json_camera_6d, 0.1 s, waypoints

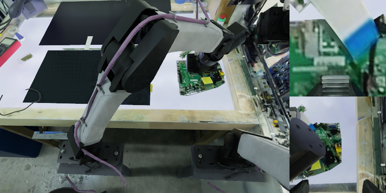R 302 -153 394, 5 -9 99, 100 2 -5, 45. L 202 -111 625, 4 7 100, 100 0 -4, 21. Camera 549, -4 -49 -87
{"right": {"position": [0.302, -0.153, 0.394], "rotation": [0.018, -0.996, -0.093, 0.999, 0.023, -0.048], "gripper": 0.045}, "left": {"position": [0.202, -0.111, 0.625], "rotation": [0.008, -0.997, 0.073, 0.999, 0.004, -0.043], "gripper": 0.021}}

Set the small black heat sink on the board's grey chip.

{"right": {"position": [0.302, -0.152, 0.394], "rotation": [0.016, -0.996, -0.089, 0.998, 0.021, -0.062], "gripper": 0.045}, "left": {"position": [0.202, -0.110, 0.625], "rotation": [0.000, -0.996, 0.084, 0.999, -0.003, -0.044], "gripper": 0.000}}
